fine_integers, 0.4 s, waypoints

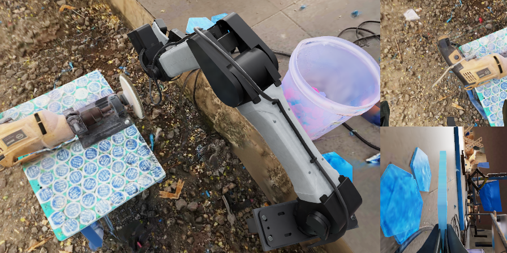R 549 -236 -69, 56 -80 -23, 9 -21 97, 5. L 282 319 298, 46 -5 -89, -8 -100 1, 98. Camera 57 -5 553, 33 -21 -92, -30 -95 11
54910,-23649,-6945,17506,5070,4630,543,28187,31910,29787,30169,-1154,7388,9805

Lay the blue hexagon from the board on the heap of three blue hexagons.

53936,-24324,-9098,17264,5288,4001,0,28175,31904,29787,30167,-1155,7383,9820
